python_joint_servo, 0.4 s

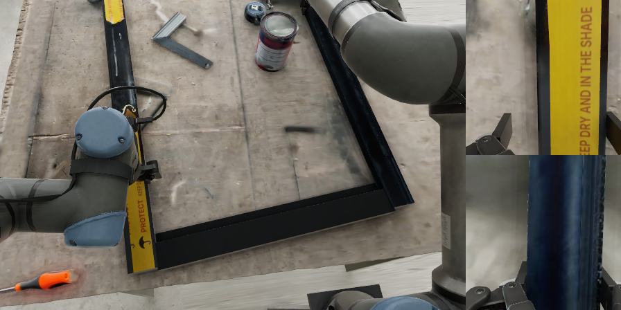R joints -89 -150 -49 -60 92 -5, 893 -411 19, 21 3 -98, 10 -99 -1, 59. L joints -97 -91 -142 -30 97 -13, 358 153 25, 12 10 -99, 11 -99 -9, 87. Camera 79 -2 744, 41 -12 -90, -12 -99 7
right.servo_j([-1.557, -2.611, -0.849, -1.045, 1.602, -0.096])
right.gripper.move(0.059)
left.servo_j([-1.696, -1.596, -2.473, -0.529, 1.691, -0.232])
left.gripper.move(0.087)

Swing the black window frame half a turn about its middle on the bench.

right.servo_j([-1.562, -2.561, -0.934, -1.000, 1.590, -0.044])
right.gripper.move(0.019)
left.servo_j([-1.622, -1.609, -2.466, -0.510, 1.675, -0.102])
